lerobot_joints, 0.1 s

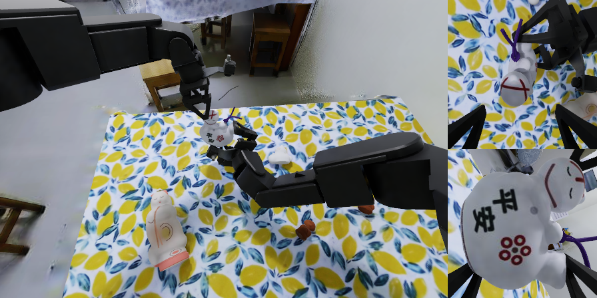R joints -45 14 116 -73 -1 -59 35, 571 10 106, 92 33 -19, 33 -44 84, 87. L joints 74 -23 -95 63 84 -44 -67, 591 82 209, -20 -24 -95, -97 -10 23, 78. Torso joints 29. Base. Camera 217 26 622, 50 0 -86, 1 -100 0
{"right_j1.pos": -45.1, "right_j2.pos": 13.9, "right_j3.pos": 115.8, "right_j4.pos": -72.6, "right_j5.pos": -1.1, "right_j6.pos": -58.6, "right_j7.pos": 34.8, "right_grip.pos": 87, "left_j1.pos": 74.3, "left_j2.pos": -23.2, "left_j3.pos": -95.3, "left_j4.pos": 62.5, "left_j5.pos": 84.5, "left_j6.pos": -44.3, "left_j7.pos": -66.9, "left_grip.pos": 78, "t1.pos": 28.7, "forward.pos": 0.0, "left.pos": 0.0, "turn_left.pos": 0.0}

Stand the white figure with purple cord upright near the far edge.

{"right_j1.pos": -45.1, "right_j2.pos": 14.2, "right_j3.pos": 116.0, "right_j4.pos": -70.6, "right_j5.pos": 1.3, "right_j6.pos": -58.1, "right_j7.pos": 34.0, "right_grip.pos": 45, "left_j1.pos": 75.0, "left_j2.pos": -19.6, "left_j3.pos": -96.2, "left_j4.pos": 56.6, "left_j5.pos": 86.5, "left_j6.pos": -50.2, "left_j7.pos": -69.3, "left_grip.pos": 77, "t1.pos": 28.7, "forward.pos": 0.0, "left.pos": 0.0, "turn_left.pos": 0.0}
